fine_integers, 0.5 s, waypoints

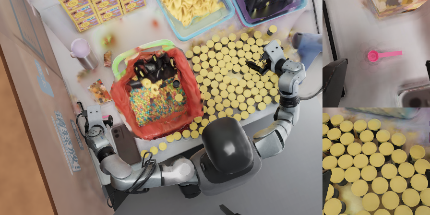R 303 -270 170, 70 34 -62, 38 -92 -8, 82. L 290 353 74, 51 -12 -85, -22 -98 0, 69. Camera 84 178 1325, 13 -5 -99, -34 -94 0
30346,-26952,17023,-25890,-4627,-12254,8180,28995,35348,7445,29432,-3284,8321,6856

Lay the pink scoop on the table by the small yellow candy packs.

done
